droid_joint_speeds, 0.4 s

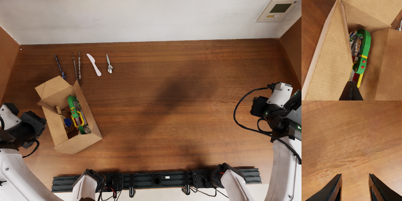R joints -35 62 50 -34 -12 -11, 281 -403 206, 66 -22 -71, -33 -95 -1, 30. L joints 50 65 68 -66 26 -6, 220 401 242, 57 3 -82, 64 -65 42, 0. Camera 67 31 793, 36 -2 -93, -3 -100 0

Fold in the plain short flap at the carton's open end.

[0.00, 0.00, 0.00, 0.00, 0.00, 0.00, 0.68, -0.27, -0.45, -0.11, -0.34, -0.36, 0.19, 1.00]
